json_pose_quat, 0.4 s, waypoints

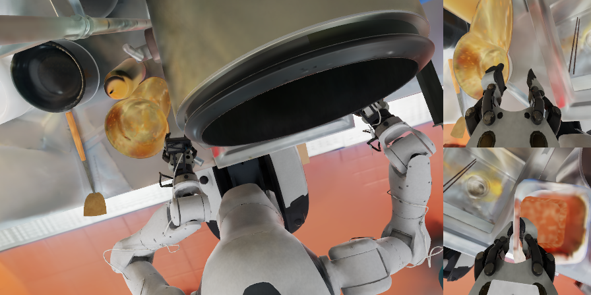R 331 -421 102, 60 19 -78, 46 -88 14, 13. L 355 139 113, 64 3 -77, -27 -93 -26, 44. Camera 636 -83 1059, -35 10 -93, -30 -95 1
{"right": {"position": [0.331, -0.421, 0.102], "rotation": [0.011, -0.910, -0.249, -0.331], "gripper": 0.013}, "left": {"position": [0.355, 0.139, 0.113], "rotation": [0.078, -0.924, 0.174, -0.333], "gripper": 0.044}}

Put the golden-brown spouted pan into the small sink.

{"right": {"gripper": 0.000}, "left": {"position": [0.348, 0.172, 0.106], "rotation": [0.105, -0.927, 0.177, -0.315], "gripper": 0.045}}
